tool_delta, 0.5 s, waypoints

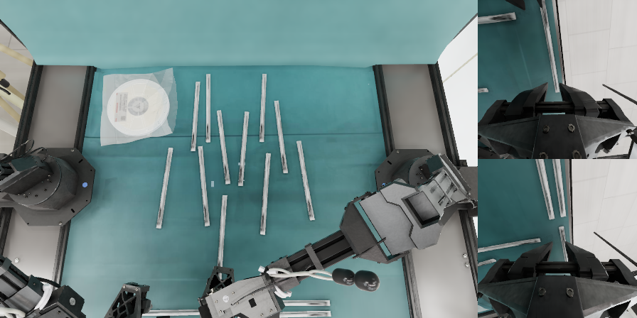R -54 754 -124, -9 98 -17, -13 -18 -97, 26. L -212 754 -141, 24 97 -1, -15 3 -99, 26. Camera 796, 0 96 29, 100 1 0

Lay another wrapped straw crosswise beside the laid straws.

R520382462509501565501 L530492493487483562501
